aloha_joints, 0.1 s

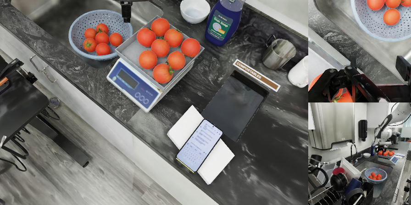R joints -11 30 -21 -108 16 134 7, 541 -315 131, -1 3 -100, 75 66 1, 65. Camera 135 -717 672, 35 22 -91, 63 -78 6
[-0.196, 0.523, -0.362, -1.893, 0.274, 2.344, 0.114, 0.74]

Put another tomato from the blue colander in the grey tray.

[-0.171, 0.552, -0.324, -1.951, 0.275, 2.460, 0.099, 0.74]
